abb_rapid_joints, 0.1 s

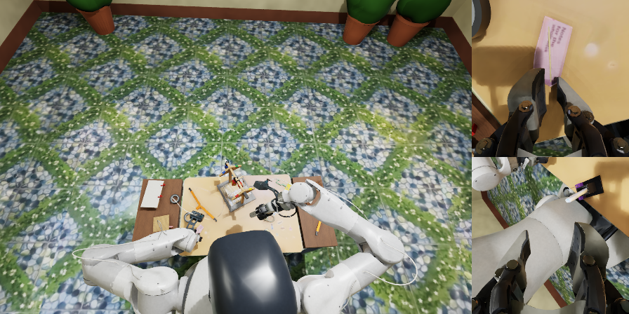R joints 7 -28 -10 -117 52 20 61, 296 -67 294, -19 71 -68, 29 -62 -73, 42. L joints 59 -28 -7 -124 24 44 -43, 248 214 16, 24 -8 -97, -31 -95 0, 10. Camera 40 28 1324, 46 -1 -89, 3 -100 2
T_ROB_R: MoveAbsJ [7.5,-28.2,-9.6,-116.6,52.1,19.9,60.6], vmax, fine, tool0;
T_ROB_R: g_MoveTo 41.7;
T_ROB_L: MoveAbsJ [59.3,-28.3,-6.6,-124.4,24.2,44.2,-42.9], vmax, fine, tool0;
T_ROB_L: g_MoveTo 9.8;

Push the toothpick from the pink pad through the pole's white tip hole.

T_ROB_R: g_MoveTo 42.4;
T_ROB_L: MoveAbsJ [59.8,-28.8,-6.8,-123.6,24.4,44.0,-42.8], vmax, fine, tool0;
T_ROB_L: g_MoveTo 9.6;
